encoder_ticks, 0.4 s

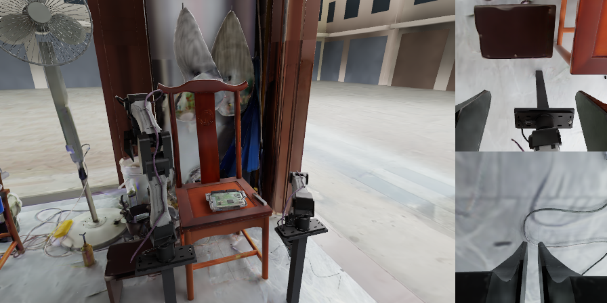R joints -28 182 78 24 -5 -31, 256 -422 37, 19 0 -98, 5 -100 1, 11. L joints 11 85 110 -88 5 9, 270 323 733, 46 -1 -89, 0 -100 1, 87. Camera -738 280 1094, 90 -28 -34, -30 -95 0
1724,4120,2931,2326,1991,1697,11,2173,3019,3302,1044,2109,2154,87

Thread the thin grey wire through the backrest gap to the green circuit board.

1734,4102,2902,2320,1999,1708,18,2173,3019,3302,1044,2109,2154,87
